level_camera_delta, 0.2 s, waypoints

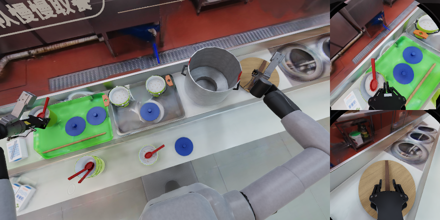R 554 777 507, 46 59 67, 82 0 -57, 40. L -583 740 215, 4 89 45, 88 18 -44, 2. Camera 845, 0 94 34, 100 0 0

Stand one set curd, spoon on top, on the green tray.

R500500500500500500501 L500506500500500500498
